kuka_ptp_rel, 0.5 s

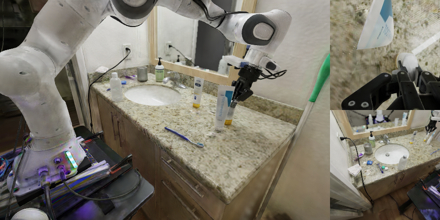R joints -26 45 -10 -66 10 94 7, 576 -350 101, -22 21 -95, 70 71 0, 16. Camera -77 -568 386, 65 61 -45, 68 -73 1

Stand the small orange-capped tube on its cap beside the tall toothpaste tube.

PTP_REL {A1 -0.10, A2 -0.07, A3 0.21, A4 -0.10, A5 -0.11, A6 0.07, A7 0.08}
GRIP(0.0)
